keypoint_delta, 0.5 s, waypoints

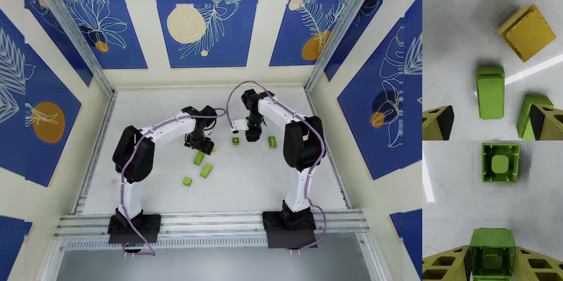R 175 782 486, 0 100 0, -1 0 100, 31. L -60 784 416, 3 100 2, 91 -2 -41, 63. Camera 851, -1 86 51, 100 1 0

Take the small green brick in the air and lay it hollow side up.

R500504500501501509502501489 L501503499496501491488498494
